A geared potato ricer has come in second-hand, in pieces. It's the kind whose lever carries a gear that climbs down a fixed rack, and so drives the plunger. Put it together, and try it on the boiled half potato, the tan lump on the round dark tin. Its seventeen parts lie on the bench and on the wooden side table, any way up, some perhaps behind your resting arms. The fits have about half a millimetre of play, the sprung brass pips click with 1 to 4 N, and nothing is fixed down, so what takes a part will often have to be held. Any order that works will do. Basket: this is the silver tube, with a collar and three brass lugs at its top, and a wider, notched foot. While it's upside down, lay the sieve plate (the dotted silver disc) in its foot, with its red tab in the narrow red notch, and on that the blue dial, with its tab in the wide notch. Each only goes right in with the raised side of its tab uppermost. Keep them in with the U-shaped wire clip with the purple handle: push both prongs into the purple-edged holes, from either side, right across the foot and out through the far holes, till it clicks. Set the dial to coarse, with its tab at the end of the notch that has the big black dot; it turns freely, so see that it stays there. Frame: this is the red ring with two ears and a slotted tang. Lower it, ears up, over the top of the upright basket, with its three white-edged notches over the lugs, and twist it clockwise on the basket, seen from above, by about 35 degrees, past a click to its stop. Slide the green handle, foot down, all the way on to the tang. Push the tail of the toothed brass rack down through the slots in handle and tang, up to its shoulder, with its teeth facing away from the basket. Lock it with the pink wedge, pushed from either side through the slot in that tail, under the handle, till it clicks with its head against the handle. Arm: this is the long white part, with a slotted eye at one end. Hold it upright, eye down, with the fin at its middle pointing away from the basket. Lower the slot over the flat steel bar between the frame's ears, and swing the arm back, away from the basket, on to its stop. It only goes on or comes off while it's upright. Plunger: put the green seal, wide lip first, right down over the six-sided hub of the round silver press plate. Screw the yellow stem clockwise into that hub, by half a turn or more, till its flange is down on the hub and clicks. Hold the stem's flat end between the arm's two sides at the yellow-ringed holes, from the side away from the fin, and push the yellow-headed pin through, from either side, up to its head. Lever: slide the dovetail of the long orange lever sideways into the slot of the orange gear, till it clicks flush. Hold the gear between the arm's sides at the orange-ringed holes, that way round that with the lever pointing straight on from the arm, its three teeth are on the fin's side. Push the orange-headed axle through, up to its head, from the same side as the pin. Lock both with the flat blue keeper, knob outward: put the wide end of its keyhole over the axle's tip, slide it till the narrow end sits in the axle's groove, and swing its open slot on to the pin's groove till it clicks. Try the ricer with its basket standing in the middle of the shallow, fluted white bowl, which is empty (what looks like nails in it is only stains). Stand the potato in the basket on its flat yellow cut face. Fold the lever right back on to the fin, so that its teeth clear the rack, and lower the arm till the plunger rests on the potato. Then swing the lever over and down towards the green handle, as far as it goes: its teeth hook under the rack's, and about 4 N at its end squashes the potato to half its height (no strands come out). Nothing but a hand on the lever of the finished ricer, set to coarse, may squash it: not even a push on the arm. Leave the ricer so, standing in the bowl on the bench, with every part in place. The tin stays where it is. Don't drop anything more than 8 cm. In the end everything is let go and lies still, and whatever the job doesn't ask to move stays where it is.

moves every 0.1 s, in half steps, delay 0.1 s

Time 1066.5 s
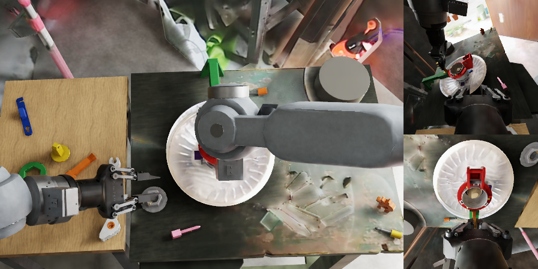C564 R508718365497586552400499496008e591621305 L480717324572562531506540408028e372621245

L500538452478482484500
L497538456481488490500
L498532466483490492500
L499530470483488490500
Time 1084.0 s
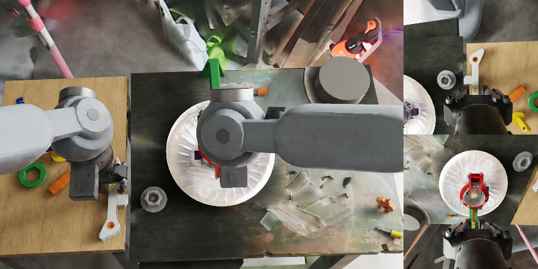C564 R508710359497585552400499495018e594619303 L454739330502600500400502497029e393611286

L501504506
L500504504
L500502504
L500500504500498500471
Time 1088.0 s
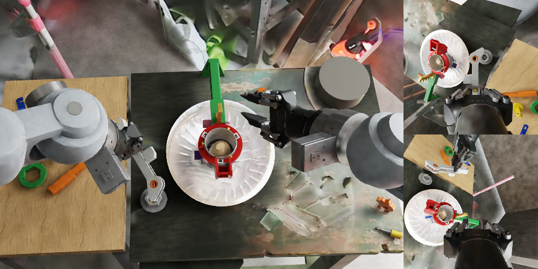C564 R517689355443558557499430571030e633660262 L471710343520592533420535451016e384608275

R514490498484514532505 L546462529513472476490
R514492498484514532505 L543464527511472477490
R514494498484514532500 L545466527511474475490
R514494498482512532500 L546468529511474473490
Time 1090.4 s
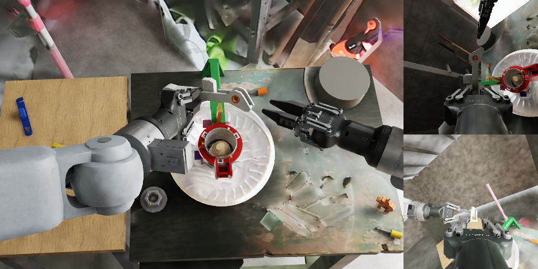C564 R526683351411511544543551574036e629680236 L500693363542554573508578438016e386623279

R485508510
R485506508496500502500
R487506508e504492514
R489506505496500502500e508488515
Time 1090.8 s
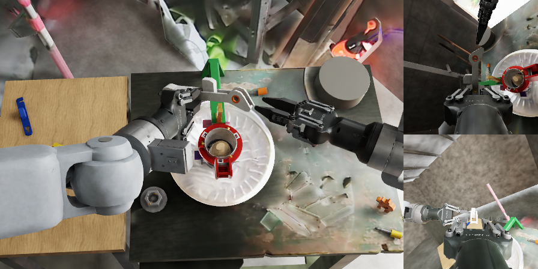C564 R523683353411510544542553573036e629680239 L500693363542554573508578438016e387620280

R491508505496500502500 Le505478507
R491506507 Le507474507
R493504505
R496504500
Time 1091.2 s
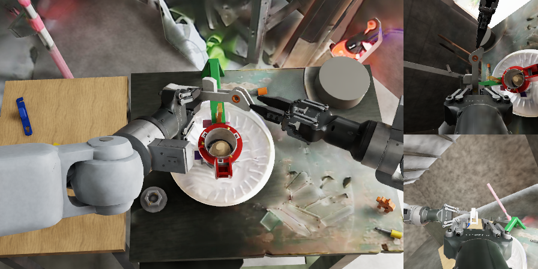C564 R521684354411510544542554573036e629679240 L500693363542554573508578438016e388618281

R500506500
R500504500
R498504500
R498504500
R500506500
R498504500
R498504500
R498504500
R498504500
R498504500
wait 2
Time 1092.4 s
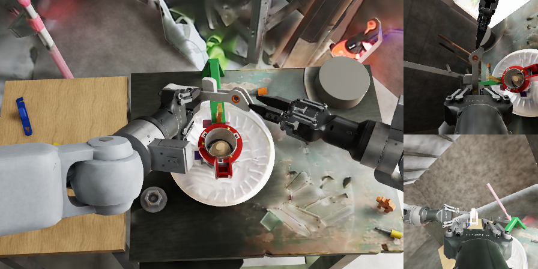C564 R521684354411510544542555573036e628680241 L500693363542554573508578438016e388618281

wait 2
R487502506
R477502509
R473502509
R479502508
R483502508e502490518
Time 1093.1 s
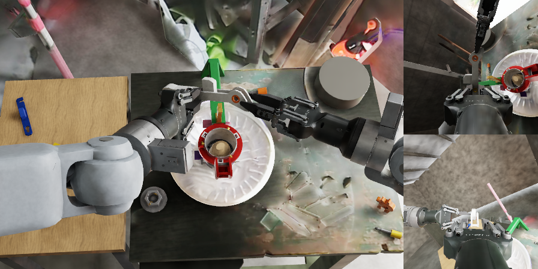C564 R517685356411510544542555572036e626681243 L500693363542554573508578438016e388618281

R487502506e506486517
R491502505
R491502505
R491500505
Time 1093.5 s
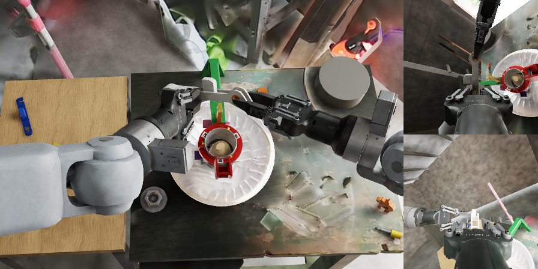C564 R514685357411510544542555572036e626680246 L500693363542554573508578438016e388618281

R493500505
R495500505e505490511
R496500504e507488509
hold
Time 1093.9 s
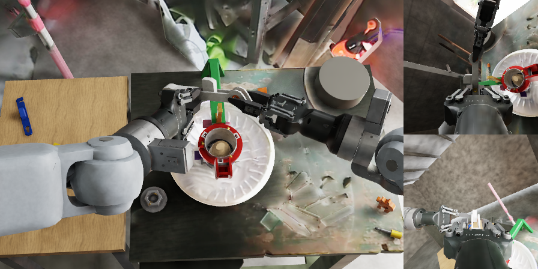C564 R512685357411510544541555572036e626680247 L500693363542554573508578438016e388618281

R502502502500500500464
R502500500500500500464
R502500500500500500475
R502498500500500500481
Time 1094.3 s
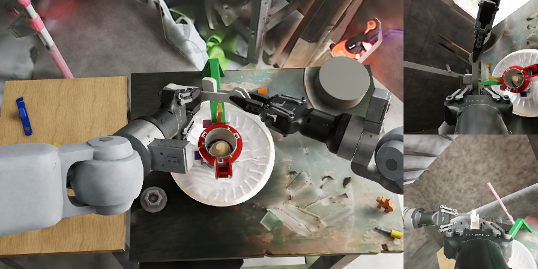C564 R513685358411510544542555572021e626679248 L500693363542554573508578438016e388618281

R502498500500500500481
R502498500500500500481
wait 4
L498500500500500500514
L498500500500500500511
L498502500500500500509
hold
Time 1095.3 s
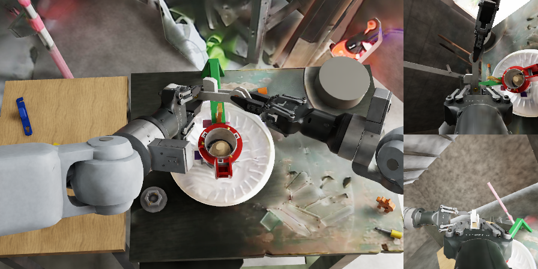C564 R513685358411510544542555572021e627679248 L500692363542553573508578438026e388618281

hold
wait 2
L493492489
L485484476
L479470458
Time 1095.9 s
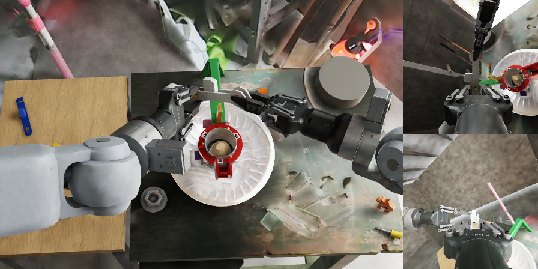C564 R513685358411510544542555572021e627679248 L498691361542553573508578438026e386617278

L475464444
L487474461e480480464
Re509490505 L489496455495504489500e474490451
Re509488505 L481508442490504481500
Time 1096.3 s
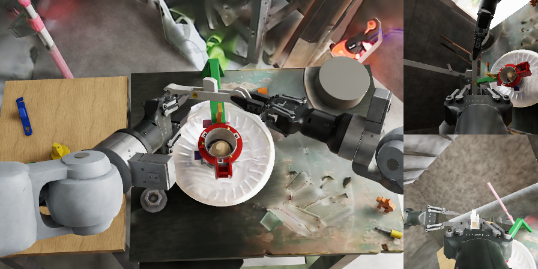C564 R513685358411510544541555572021e627678248 L494686353545552572510578438026e380616268

L477512444490502483500
R498502496505496491490 L488522451492504487500
R497500492512494482490 L484540449492504487500
R499494492514494480490 L482548450490502487500
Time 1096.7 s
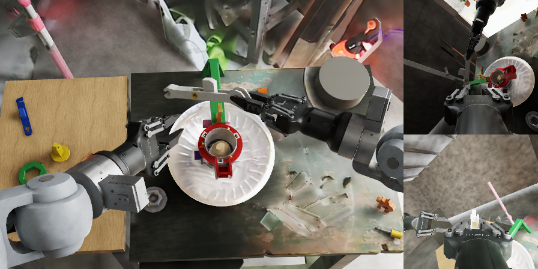C564 R513685358411514543543549575021e628676250 L490691343552551568517572433026e374618255

R497496490512494479490 L485552453490502487500
R497498490511492477490 L485556457490502487500
R497496490512492481490e518464520 L482560464491502491500
R497496492514492480490e518462520 L482560468491502491500
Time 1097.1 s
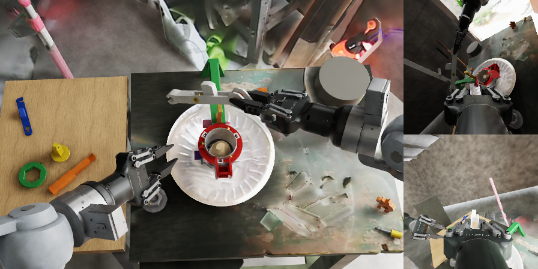C564 R512684356411523540546536581021e631671253 L487701334558550564522566428026e372620248

R497500492514490478490 L484564468491502489500
R497496490512490481490 L483564472493500491500
R499496490513488476490 L488538485
R497498488517486472490 L495514495
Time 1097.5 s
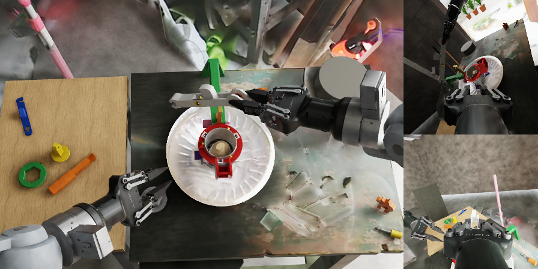C564 R512684354413534536544520587021e633664257 L484712329561549562525562425026e372621247

R497492488519484472490
R496494486517482472490e512444535
R497494488517480472490e510438537
R499496490517480470490
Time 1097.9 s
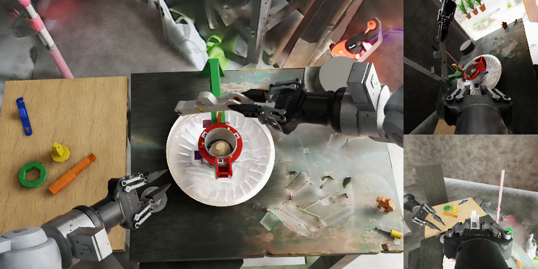C564 R511682352417546531535500594021e635656263 L484712329561549562525562425026e372621247

R499496488517480472490
R494494487517478474490
R494496487515478472490
R497496488513476472490e492438539
